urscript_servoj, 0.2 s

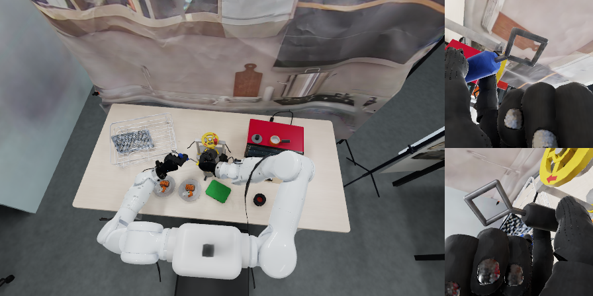R joints 25 -77 -58 -109 -87 30 8, 460 70 244, 80 3 -60, 1 -100 -3, 16, tips 1 -140 190, 6 -166 183, -4 -127 90, 6 -125 86, 10 -127 69. L joints 85 -48 -67 -76 105 13 70, 467 203 188, 77 -38 -51, 22 -59 77, 18, tips -20 143 189, -16 164 178, -11 134 94, -1 132 79, 10 126 67. Camera -47 -36 1305, 46 2 -89, 7 -100 1
servoj([0.4340, -1.3508, -1.0050, -1.9037, -1.5172, 0.5245, 0.1470]) # right
rq_move(210) # right
set_thumb([0.001, -0.140, 0.190]) # right
set_index([0.006, -0.166, 0.183]) # right
set_middle([-0.004, -0.127, 0.090]) # right
set_ring([0.006, -0.125, 0.086]) # right
set_little([0.010, -0.127, 0.069]) # right
servoj([1.4802, -0.8395, -1.1652, -1.3313, 1.8271, 0.2270, 1.2181]) # left
rq_move(205) # left
set_thumb([-0.020, 0.143, 0.189]) # left
set_index([-0.016, 0.164, 0.178]) # left
set_middle([-0.011, 0.134, 0.094]) # left
set_ring([-0.001, 0.132, 0.079]) # left
set_little([0.010, 0.126, 0.067]) # left

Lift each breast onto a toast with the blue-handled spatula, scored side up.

servoj([0.4123, -1.3495, -1.0026, -1.8941, -1.5358, 0.5221, 0.1563]) # right
rq_move(254) # right
set_thumb([0.000, -0.140, 0.190]) # right
set_index([0.005, -0.167, 0.184]) # right
set_little([0.010, -0.126, 0.069]) # right
rq_move(255) # left
set_thumb([-0.021, 0.144, 0.188]) # left
